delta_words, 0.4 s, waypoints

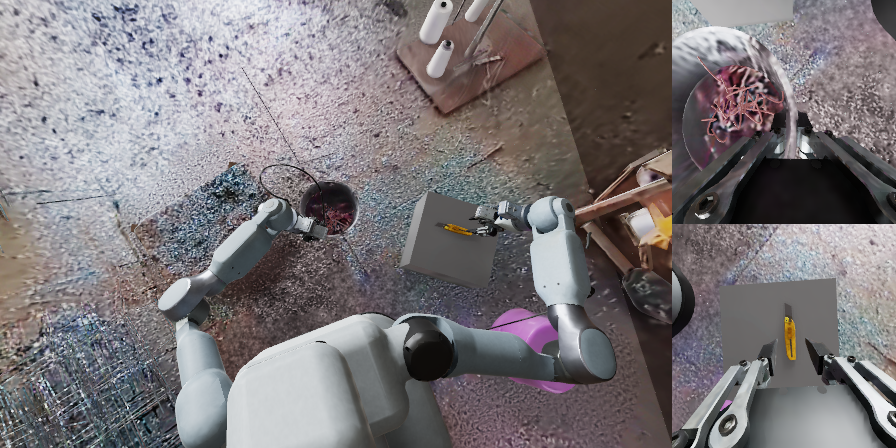R 467 1108 225, -33 94 10, 29 0 96, 42. L -43 1223 205, 46 88 -7, -30 8 -95, 9. Camera 1418, 0 98 20, 100 0 0

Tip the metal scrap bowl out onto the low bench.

R right 0 tipaway 0 open 1 L left 19 up 104 away 2 tipaway 1 close 9
